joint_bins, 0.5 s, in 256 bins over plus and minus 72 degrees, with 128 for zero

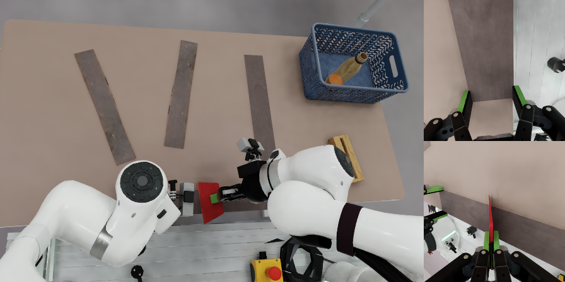R joints 40 -8 16 -149 69 154 -9, 258 21 49, -7 56 -82, 10 -82 -57, 5. L joints -23 -28 -19 -169 -12 142 63, 253 212 7, 1 -1 -100, -100 -3 -1, 64. Camera 146 208 857, 31 -21 -93, -5 -98 20

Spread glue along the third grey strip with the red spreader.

124 119 128 121 112 125 142 0 128 128 128 128 128 128 128 71
